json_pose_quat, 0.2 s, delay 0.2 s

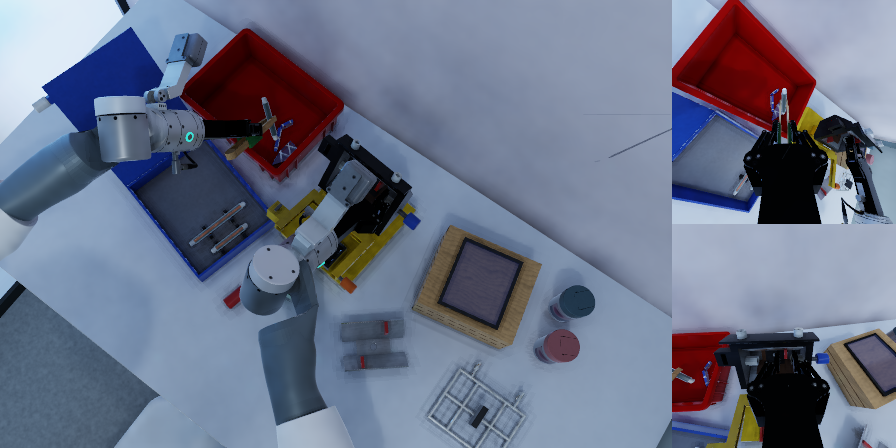R 680 0 136, 86 -7 -50, -8 -100 1, 22. L 646 225 132, 59 -16 -79, 39 -80 45, 22. Camera 383 -143 1030, 23 17 -96, 60 -80 0
{"right": {"position": [0.680, 0.000, 0.136], "rotation": [0.023, 0.865, -0.033, 0.501], "gripper": 0.022}, "left": {"position": [0.646, 0.225, 0.132], "rotation": [0.170, 0.909, 0.264, 0.276], "gripper": 0.022}}

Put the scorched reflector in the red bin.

{"right": {"rotation": [0.025, 0.864, -0.038, 0.501], "gripper": 0.000}, "left": {"gripper": 0.037}}
